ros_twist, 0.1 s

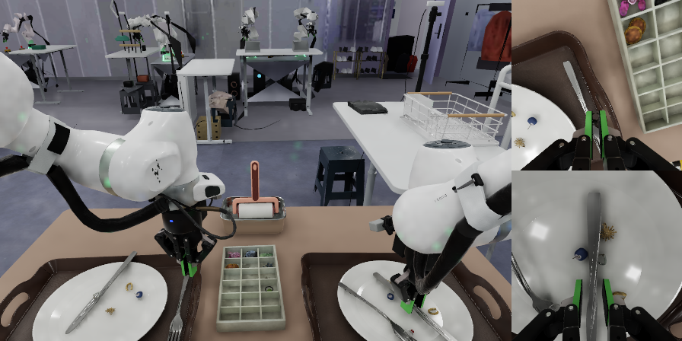R 390 -315 32, 0 0 -100, 43 -90 0, 28. L 436 147 82, 0 -1 -100, -29 -96 1, 11. Camera -99 -4 572, 90 1 -44, 1 -100 -1

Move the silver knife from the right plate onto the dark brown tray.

right_twist: {linear: {x: -0.003, y: 0.005, z: -0.006}, angular: {x: 0.00, y: 0.00, z: 0.00}}
right_gripper: {position: 0.028}
left_twist: {linear: {x: 0.089, y: -0.186, z: -0.032}, angular: {x: 0.00, y: -0.02, z: 0.54}}
left_gripper: {position: 0.000}
